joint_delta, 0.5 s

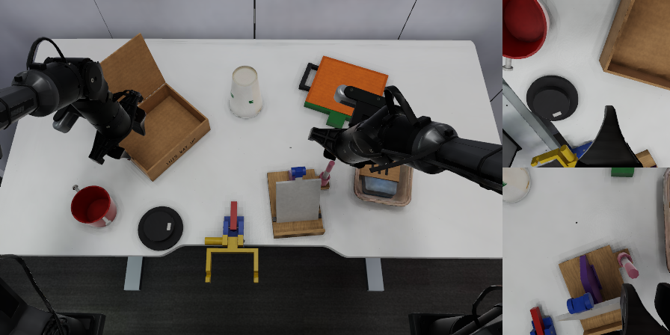R joints 29 101 -50 -14 25 58, 323 -155 194, 32 7 -94, -28 -95 -16, 21. L joints -6 108 -65 -4 46 -70, 348 245 175, 4 -7 -100, 91 -41 6, 47. Camera 10 -2 857, 39 2 -92, 1 -100 -1

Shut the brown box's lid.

R403571435463476459499 L508490437632515499501
